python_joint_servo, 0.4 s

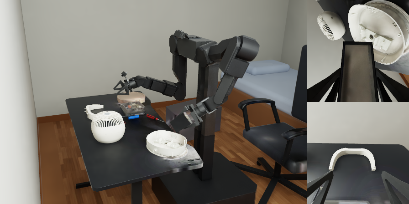R joints 3 6 -3 -114 -4 0 41, 438 -240 141, 94 -3 -34, -2 -100 3, 99. L joints -17 -106 -53 112 -40 31 -18, 269 424 161, 77 -30 -57, -34 56 -75, 65. Camera 908 1746 802, -32 -88 -34, -94 35 0
right.servo_j([0.048, 0.101, -0.045, -1.989, -0.076, -0.005, 0.724])
right.gripper.move(0.099)
left.servo_j([-0.289, -1.843, -0.926, 1.959, -0.701, 0.539, -0.321])
left.gripper.move(0.065)

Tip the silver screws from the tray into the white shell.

right.servo_j([0.052, 0.097, -0.041, -1.989, -0.071, -0.007, 0.721])
left.servo_j([-0.297, -1.827, -0.896, 1.988, -0.643, 0.505, -0.294])
left.gripper.move(0.054)
